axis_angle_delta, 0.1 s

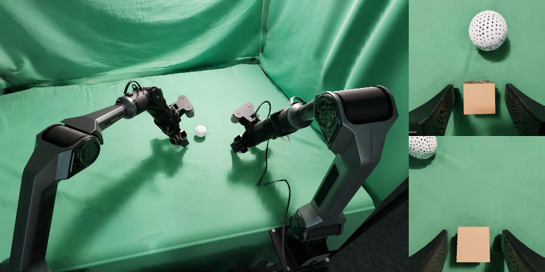R 338 -246 19, 47 29 -84, 51 -86 -1, 58. L 398 -54 20, 9 -40 -91, -97 -26 2, 58. Camera -160 -19 664, 64 -13 -76, -21 -98 0

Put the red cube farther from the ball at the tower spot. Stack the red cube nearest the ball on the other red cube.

right position: 0.0 0.0 0.0; rotation: -0.96 -0.27 -0.07 0.2; gripper: 5.8
left position: 0.1 -0.1 0.1; rotation: -0.43 -0.44 0.79 0.3; gripper: 5.8
